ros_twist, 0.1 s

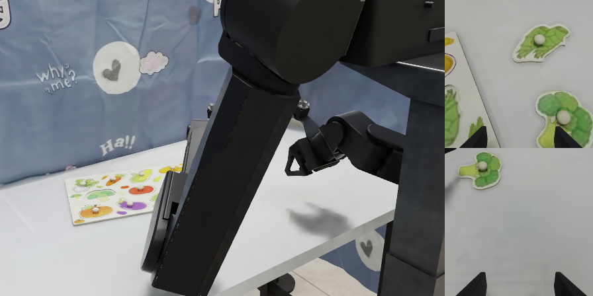R 268 -105 80, 70 1 -71, 1 -100 0, 46. L 435 -6 54, 53 -47 -70, -68 -74 -2, 47. Camera -411 609 510, 74 -56 -37, -60 -80 0

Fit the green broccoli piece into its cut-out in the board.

right_twist: {linear: {x: -0.011, y: -0.001, z: 0.007}, angular: {x: 0.01, y: -0.06, z: -0.07}}
right_gripper: {position: 0.048}
left_twist: {linear: {x: -0.024, y: -0.041, z: -0.011}, angular: {x: -0.01, y: 0.00, z: -0.07}}
left_gripper: {position: 0.048}
